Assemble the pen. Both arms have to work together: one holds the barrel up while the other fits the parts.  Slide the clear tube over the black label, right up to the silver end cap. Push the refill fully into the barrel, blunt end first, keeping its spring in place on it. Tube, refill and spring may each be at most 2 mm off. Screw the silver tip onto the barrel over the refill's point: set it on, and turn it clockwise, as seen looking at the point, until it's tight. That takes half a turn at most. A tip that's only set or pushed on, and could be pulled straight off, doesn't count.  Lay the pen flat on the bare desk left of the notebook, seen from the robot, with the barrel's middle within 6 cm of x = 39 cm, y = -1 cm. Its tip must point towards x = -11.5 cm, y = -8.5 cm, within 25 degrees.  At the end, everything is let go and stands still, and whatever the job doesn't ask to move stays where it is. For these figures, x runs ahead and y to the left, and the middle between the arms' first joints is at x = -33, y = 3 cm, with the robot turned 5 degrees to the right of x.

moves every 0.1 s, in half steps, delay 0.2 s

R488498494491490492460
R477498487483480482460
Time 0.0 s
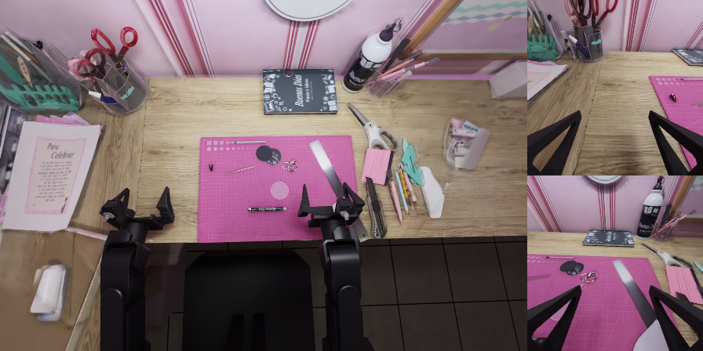C579 R540634271497535594600498503099e557631151 L427638269499539592600498502099e419632149

R473482488487474477460
R473474491488474479474
R471476492487474480490
R468480492485472481500
R467480491486472483500
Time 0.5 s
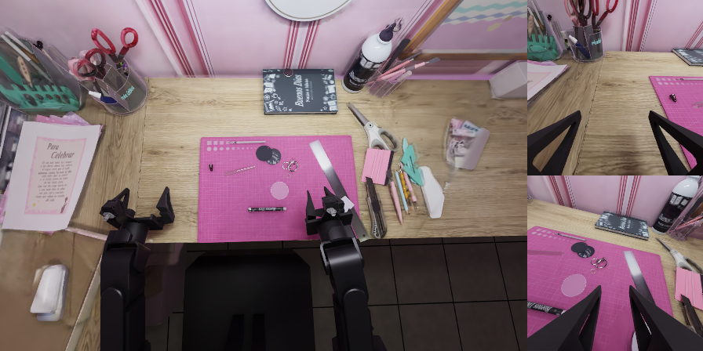C579 R534635267487553584595484525038e564629155 L427638269499539592600498502099e419632149

R467482491488474482500
R466484489486474483500
R464486490485472484500
R468486492485472481500
R468488492485474481500
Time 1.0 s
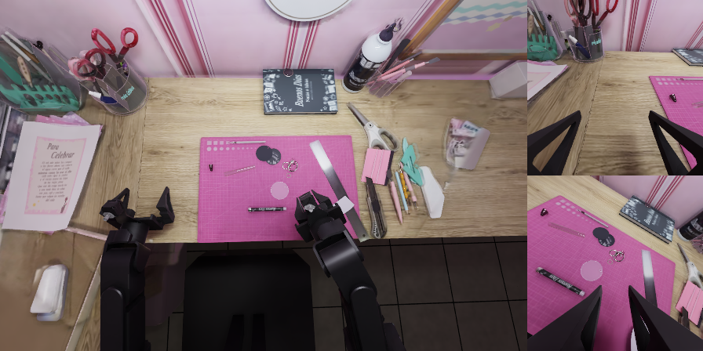C579 R526634263479570569583475550038e572626165 L427638269499539592600498502099e419632149

R467492491485474481500
R467496491483472482500
R468500492483474482500
R472504494482476481500
R470510491479474481500e523464571
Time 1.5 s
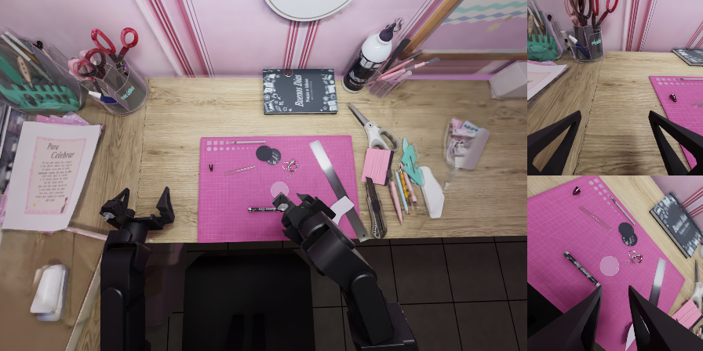C579 R519632260479582552564471571038e576622179 L427638269499539592600498502099e419632149

R472510494479474481500e530456579
R479514493481474477500
R475516494481476479500
R474520490477474477500e544396616
R489520499480474472500e530390614
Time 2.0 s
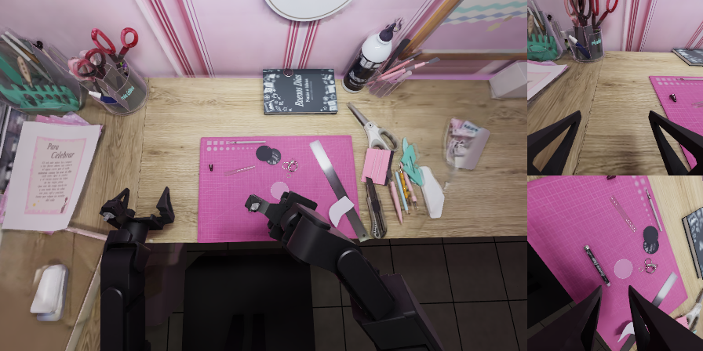C579 R509633257482593532541478589038e579611199 L427638269499539592600498502099e419632149

R487522500482474474500
R482526494480476475500
R481528495480476478500e470426581
R477524500480474478500
R485524504483478478500
